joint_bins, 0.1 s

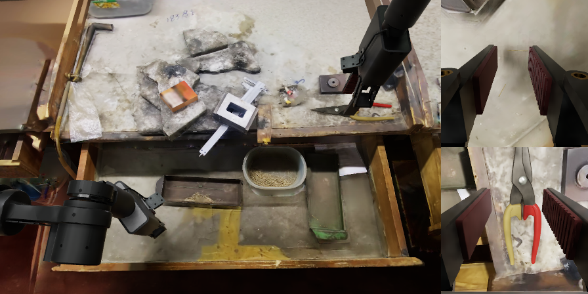R joints -25 66 87 -49 31 108 -72, 656 -269 63, 6 0 -100, 100 -4 6, 47. L joints 29 70 -24 -97 -56 88 -45, 406 171 -101, 13 1 -99, -72 -69 -10, 29. Camera 232 -34 656, 45 7 -89, 6 -100 -4

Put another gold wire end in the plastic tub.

128 128 128 128 128 128 128 144 129 128 129 130 129 126 129 91
